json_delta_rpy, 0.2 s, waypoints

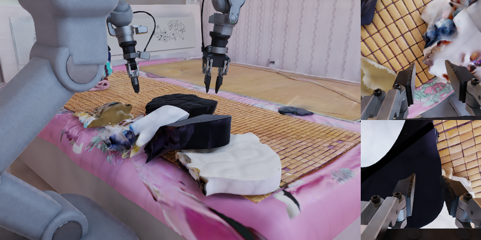R 369 -225 216, -11 5 -99, 93 -35 -12, 33. L 300 120 165, 2 -21 -98, -43 -89 18, 36. Camera -481 -1021 497, 63 71 -32, 75 -66 0

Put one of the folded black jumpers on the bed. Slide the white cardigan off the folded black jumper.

{"right": {"position": {"x": 25.7, "y": -30.2, "z": -2.2}, "rotation": {"roll": -0.7, "pitch": 1.5, "yaw": 10.3}, "grip": 0.32}, "left": {"position": {"x": -0.1, "y": 0.0, "z": 0.0}, "rotation": {"roll": 0.0, "pitch": -0.1, "yaw": 0.1}}}
